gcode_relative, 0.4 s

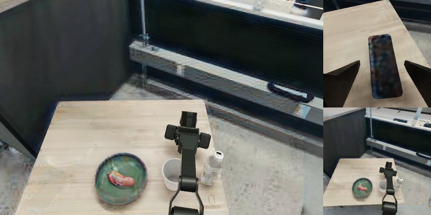R 599 -136 55, 59 -22 -77, -34 -94 0, 86. Camera 99 37 841, 65 -6 -76, -7 -100 3

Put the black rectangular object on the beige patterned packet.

G91 G1 X-14.1 Y5.0 Z18.0 A0.0 B0.0 C0.0 S85.5
